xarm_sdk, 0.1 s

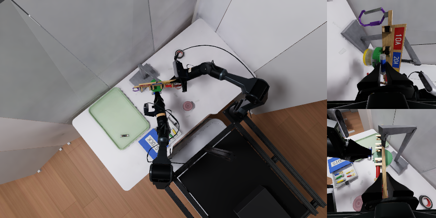R 379 -91 232, 39 64 -66, 85 -53 0, 8. L 381 21 208, 83 -47 -30, 21 -24 95, 12. Camera 179 144 1284, 10 -9 -99, -65 -76 0
right.set_servo_cartesian([379.0, -91.4, 232.3, -179.8, -48.5, 58.1])
right.set_gripper_position(68)
left.set_servo_cartesian([381.3, 20.9, 207.9, 107.5, -5.5, 58.6])
left.set_gripper_position(106)

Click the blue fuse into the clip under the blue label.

right.set_servo_cartesian([379.0, -91.4, 232.3, -179.7, -48.4, 57.9])
right.set_gripper_position(0)
left.set_servo_cartesian([383.2, 20.3, 210.3, 107.1, -5.5, 59.2])
left.set_gripper_position(0)
